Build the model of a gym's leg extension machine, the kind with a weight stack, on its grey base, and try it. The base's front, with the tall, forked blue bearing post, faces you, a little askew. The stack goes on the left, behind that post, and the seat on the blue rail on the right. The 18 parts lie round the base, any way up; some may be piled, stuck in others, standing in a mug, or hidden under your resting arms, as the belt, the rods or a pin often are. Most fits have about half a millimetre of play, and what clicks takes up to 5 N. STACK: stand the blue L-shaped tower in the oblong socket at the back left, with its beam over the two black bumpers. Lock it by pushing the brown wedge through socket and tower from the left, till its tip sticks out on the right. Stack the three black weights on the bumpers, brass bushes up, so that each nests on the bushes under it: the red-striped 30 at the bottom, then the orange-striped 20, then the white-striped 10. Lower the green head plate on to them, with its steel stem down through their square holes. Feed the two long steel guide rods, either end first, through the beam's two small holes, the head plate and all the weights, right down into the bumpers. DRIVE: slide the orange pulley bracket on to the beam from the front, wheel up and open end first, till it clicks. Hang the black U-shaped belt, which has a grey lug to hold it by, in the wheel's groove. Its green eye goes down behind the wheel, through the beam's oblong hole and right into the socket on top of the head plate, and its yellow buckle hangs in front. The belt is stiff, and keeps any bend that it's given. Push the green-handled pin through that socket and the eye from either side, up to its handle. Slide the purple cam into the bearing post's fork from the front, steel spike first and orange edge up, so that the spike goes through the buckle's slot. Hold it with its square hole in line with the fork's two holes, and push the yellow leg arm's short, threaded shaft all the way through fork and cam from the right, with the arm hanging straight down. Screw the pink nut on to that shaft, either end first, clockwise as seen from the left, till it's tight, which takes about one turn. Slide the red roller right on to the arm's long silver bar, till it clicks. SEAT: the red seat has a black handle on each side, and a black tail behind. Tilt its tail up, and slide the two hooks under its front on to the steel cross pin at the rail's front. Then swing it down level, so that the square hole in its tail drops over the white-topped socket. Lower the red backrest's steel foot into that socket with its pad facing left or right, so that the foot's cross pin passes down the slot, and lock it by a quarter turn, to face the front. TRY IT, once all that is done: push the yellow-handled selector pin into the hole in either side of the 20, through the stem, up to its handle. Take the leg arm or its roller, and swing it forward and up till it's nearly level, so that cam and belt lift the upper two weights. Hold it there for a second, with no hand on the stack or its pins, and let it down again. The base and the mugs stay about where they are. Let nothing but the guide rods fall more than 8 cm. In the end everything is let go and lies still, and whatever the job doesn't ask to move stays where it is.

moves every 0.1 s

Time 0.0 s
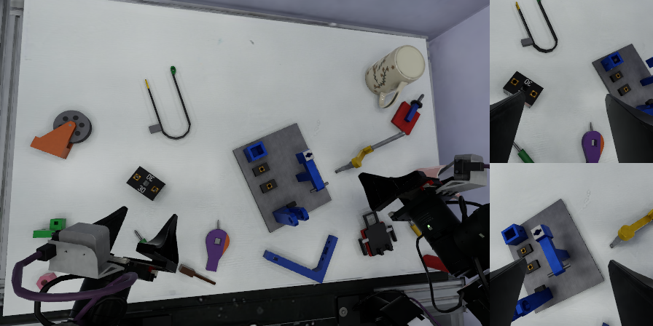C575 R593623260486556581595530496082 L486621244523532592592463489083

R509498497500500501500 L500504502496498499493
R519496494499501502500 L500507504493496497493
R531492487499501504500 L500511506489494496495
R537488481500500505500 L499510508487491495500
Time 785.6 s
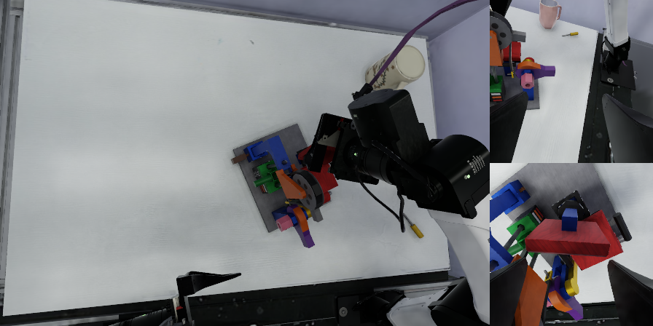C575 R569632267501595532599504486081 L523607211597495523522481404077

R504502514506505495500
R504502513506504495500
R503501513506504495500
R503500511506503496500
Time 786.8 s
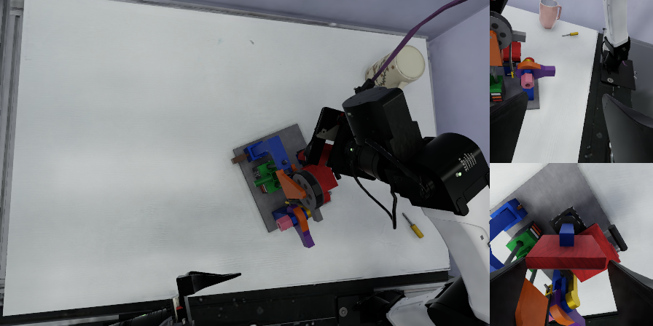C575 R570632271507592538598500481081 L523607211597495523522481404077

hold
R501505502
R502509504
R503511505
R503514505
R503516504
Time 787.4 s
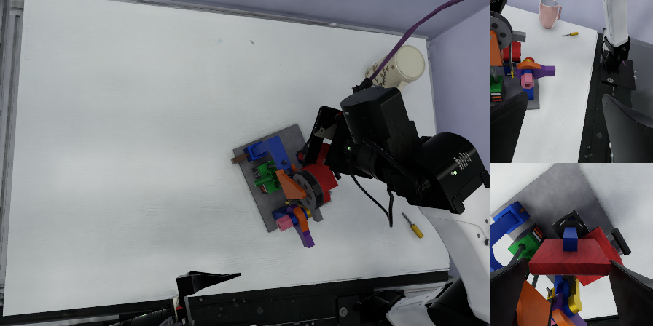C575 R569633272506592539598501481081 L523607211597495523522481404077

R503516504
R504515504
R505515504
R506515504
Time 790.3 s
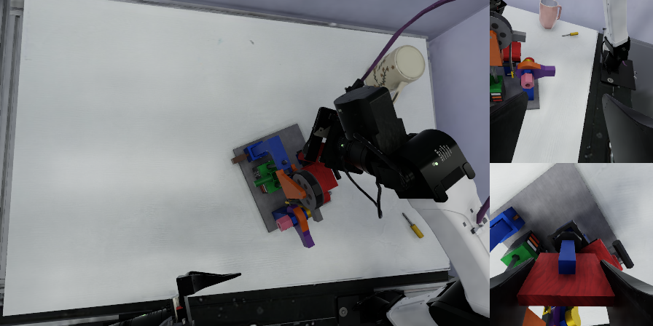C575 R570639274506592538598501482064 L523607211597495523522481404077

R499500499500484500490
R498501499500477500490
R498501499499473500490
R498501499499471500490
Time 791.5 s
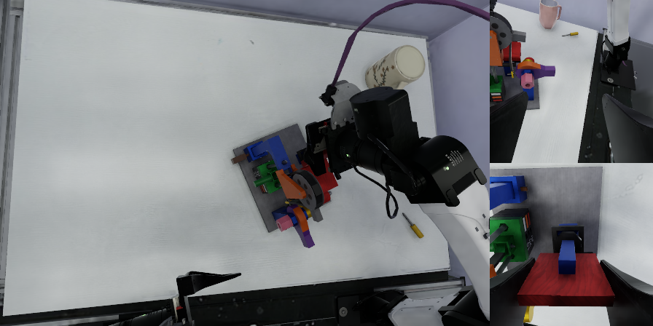C575 R569639274485592536592500538064 L523607211597495523522481404077

R499501498499493501490
R499501498498494501490
R499501499498495501490
R500501499499496501490
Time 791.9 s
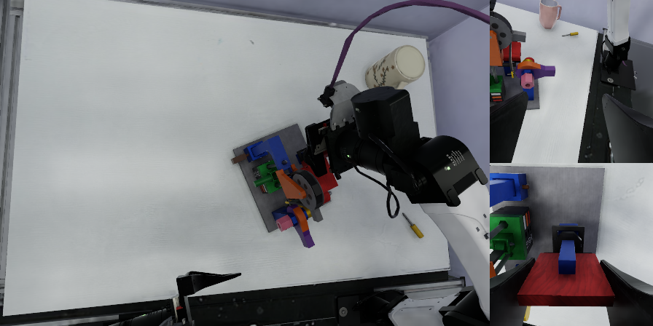C575 R570639274484592535591500542064 L523607211597495523522481404077

hold
hold
hold
hold
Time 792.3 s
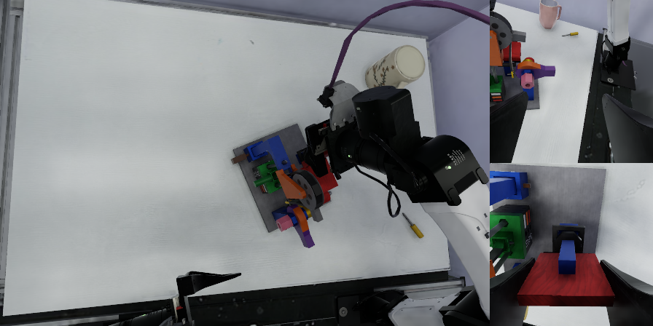C575 R570639274483592535590500544064 L523607211597495523522481404077

R500501500499500500518
R500500500500500500518
R500500500500500500517
hold
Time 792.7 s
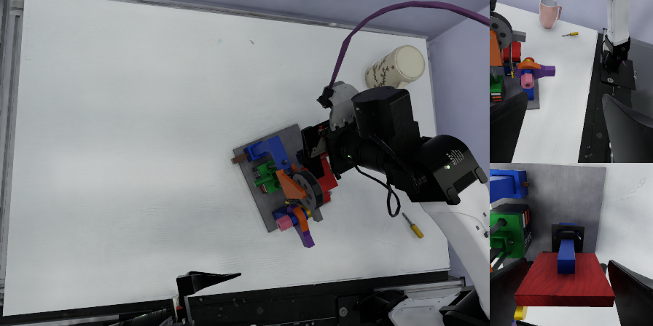C575 R570640273483592534590500544081 L523607211597495523522481404077

R499498501
R499498501
R499498501
R499498501
R499498501
R499498501
R500492499
R500487497
R502482493
R503477489
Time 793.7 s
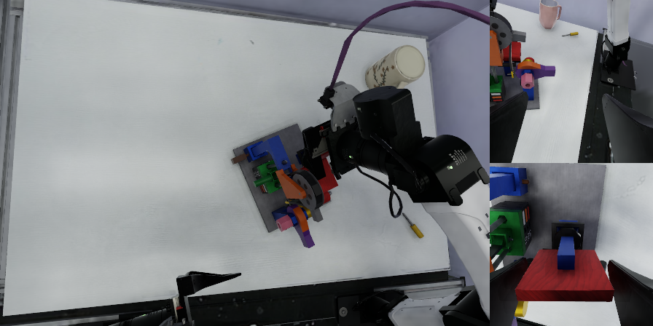C575 R570639273484593533590500544081 L523607211597495523522481404077

R504477485
R506476483
R506476483503500502500
R505480484
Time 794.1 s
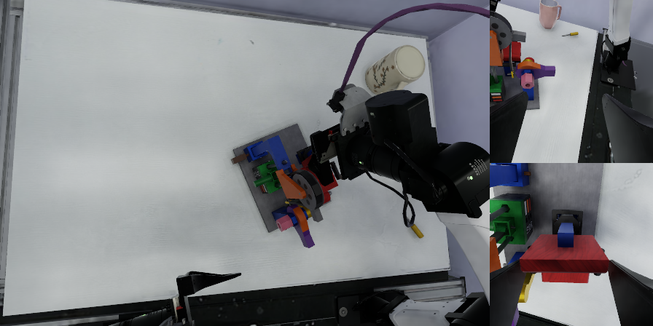C575 R572634270483592535590500544081 L523607211597495523522481404077

R504488485
R504491485
R505492482
R504492484
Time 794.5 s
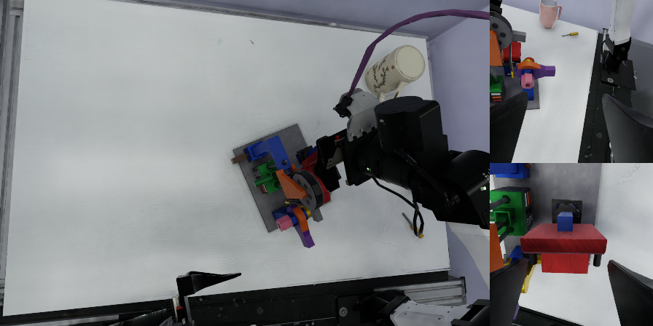C575 R573632268483592535590500544081 L523607211597495523522481404077

R503491487
R500493491
R500496492
R500497492
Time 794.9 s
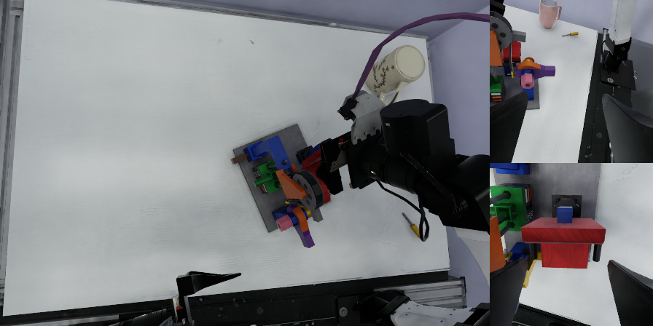C575 R574631266483592535590500544081 L523607211597495523522481404077

R500497492
R500496493
R499496495
R500498498
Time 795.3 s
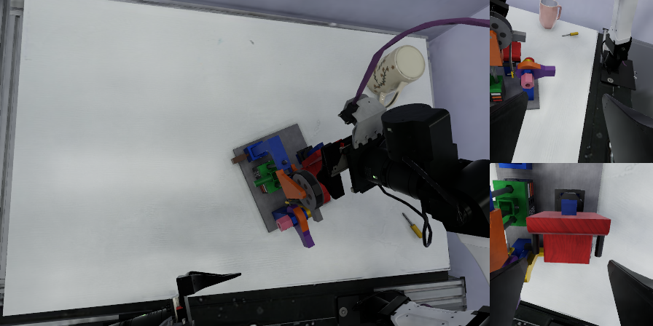C575 R574630264482592535590500545081 L523607211597495523522481404077

hold
hold
hold
hold
hold
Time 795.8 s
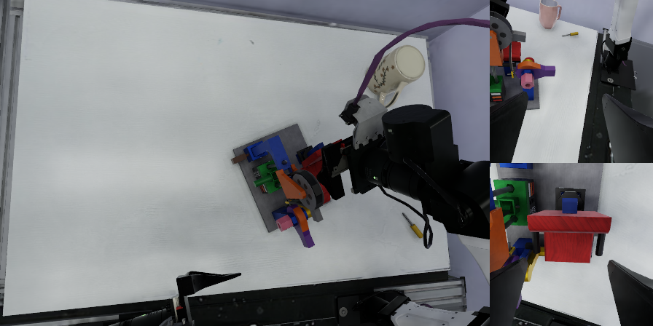C575 R574630264482592535590501544081 L523607211597495523522481404077

R511504501499499498460
R522507502499498497460
R535511501498497495464
R544511502499495494492
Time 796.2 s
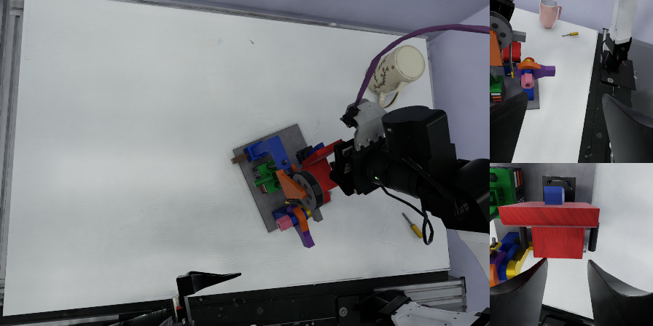C575 R580634263486594531590499544037 L523607211597495523522481404077

R545509503500493494495
R543509501501491494500
R541510501501490495500
R542511500501489495500
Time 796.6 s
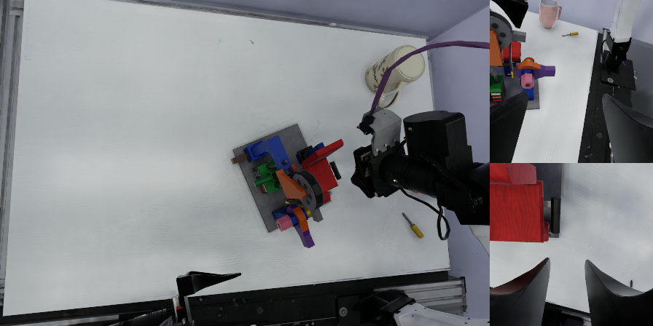C575 R594638261491596527588495547035 L523607211597495523522481404077

R528506503502491497500
R528507502502491497500
R529509500501490497500
R537514495499490496500
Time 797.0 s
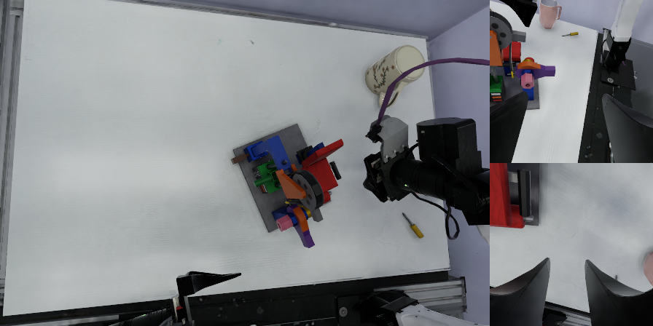C575 R604641259494597524585492552035 L523607211597495523522481404077

R530509498500492497500
R529509497500491498500
R528510495500490498500
R534514490499490498500
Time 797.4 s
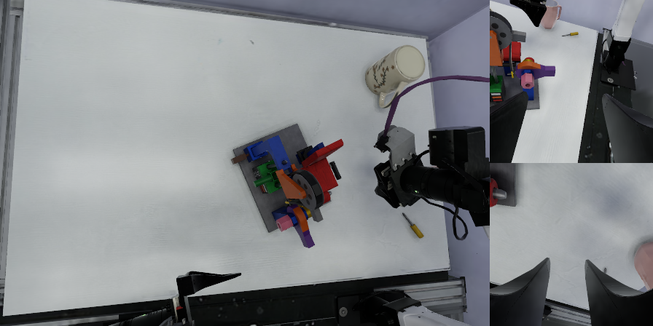C575 R614645255496598520582492557035 L523607211597495523522481404077

R527510494500492498500
R526511493500491498500
R525512491500490498500
R531517484498489498500
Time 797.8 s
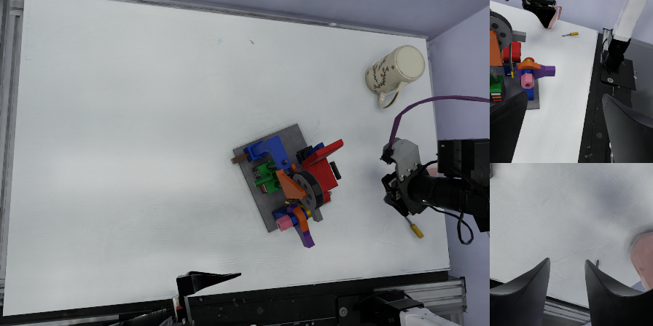C575 R623650250498599517579491561035 L523607211597495523522481404077

R526512490499492499500
R526511491499492499500
R526513491499492499500
R532518484498492499500
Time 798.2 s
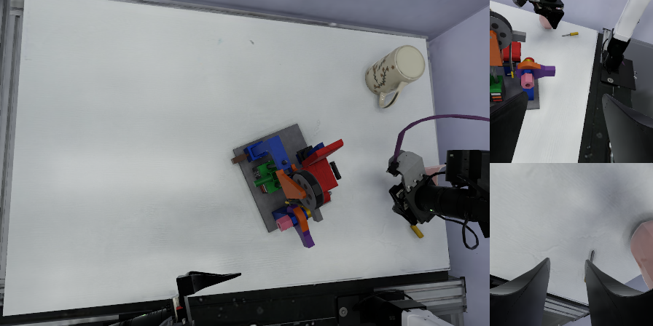C575 R632654244499599513576492564035 L523607211597495523522481404077

R525513488498494499500
R524512488499493499500
R524513488498492499500
R528517482497493499500
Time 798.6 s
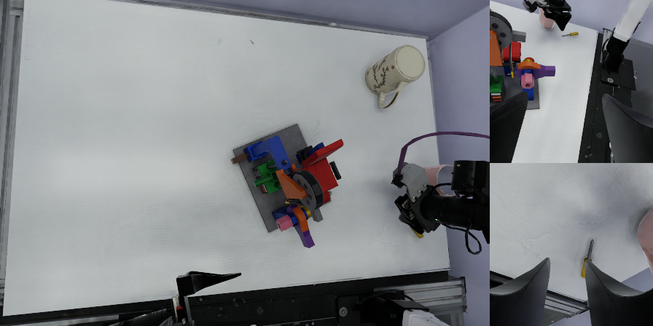C575 R640658238500600509574494567035 L523607211597495523522481404077

R525513485497495499500
R523510492499496498500
R522506498499498498500
R523506499499499497500
